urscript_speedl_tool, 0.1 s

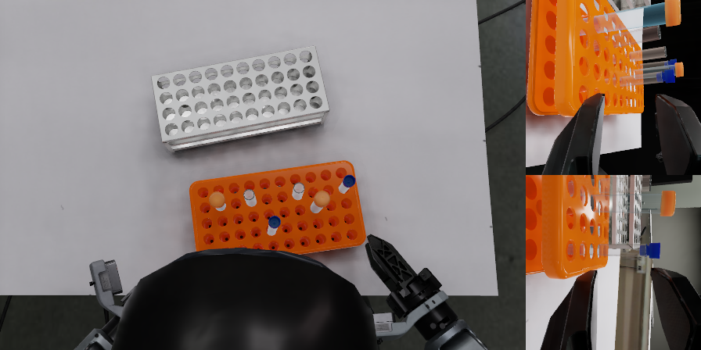R 147 701 25, -56 27 78, -7 -96 28, 30. L -95 699 0, 64 25 72, 34 -94 3, 29. Camera 798, 0 99 17, 100 0 0

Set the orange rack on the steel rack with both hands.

speedl(in_tool([-0.004, -0.012, -0.013, -0.01, 0.00, -0.17]), a=5) # right
rq_move(164) # right
speedl(in_tool([-0.014, -0.010, -0.015, -0.03, 0.05, -0.41]), a=5) # left
rq_move(166) # left
